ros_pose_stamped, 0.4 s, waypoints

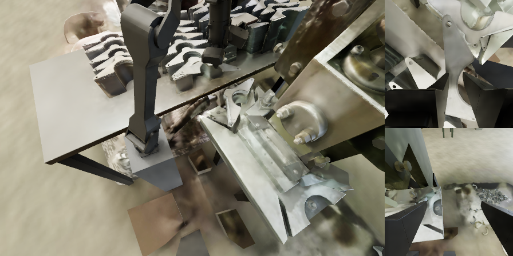R 345 -228 268, 75 1 -66, 1 -100 0, 86. L 324 388 119, 4 -15 -99, -64 -77 9, 18. Camera 67 3 527, 17 40 -90, 92 -38 1
right_pose: {position: {x: 0.3453, y: -0.2284, z: 0.2677}, orientation: {x: -0.910, y: -0.003, z: -0.415, w: 0.003}}
right_gripper: {position: 0.0860}
left_pose: {position: {x: 0.3240, y: 0.3881, z: 0.1190}, orientation: {x: 0.939, y: -0.335, z: 0.044, w: 0.063}}
left_gripper: {position: 0.0183}

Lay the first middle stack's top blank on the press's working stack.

right_pose: {position: {x: 0.3454, y: -0.2285, z: 0.2679}, orientation: {x: -0.910, y: -0.003, z: -0.415, w: 0.003}}
left_pose: {position: {x: 0.3577, y: 0.3544, z: 0.1110}, orientation: {x: 0.990, y: -0.091, z: 0.092, w: 0.048}}
left_gripper: {position: 0.0000}
